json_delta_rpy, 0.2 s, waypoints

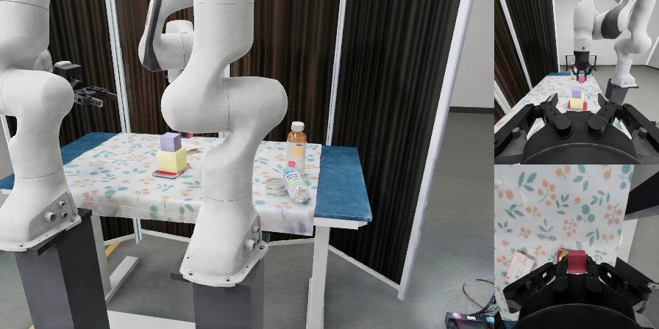R 375 8 165, 0 0 -100, -100 -10 0, 32. L 384 287 246, 6 -97 -23, -100 -6 0, 85. Camera -744 -488 519, 90 23 -37, 25 -97 0

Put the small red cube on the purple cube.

{"right": {"position": {"x": 10.0, "y": 30.0, "z": 11.7}, "rotation": {"roll": -0.1, "pitch": 0.4, "yaw": -4.0}, "grip": 0.00}, "left": {"position": {"x": 0.1, "y": 0.0, "z": -0.1}, "rotation": {"roll": 0.1, "pitch": 0.0, "yaw": 0.0}}}
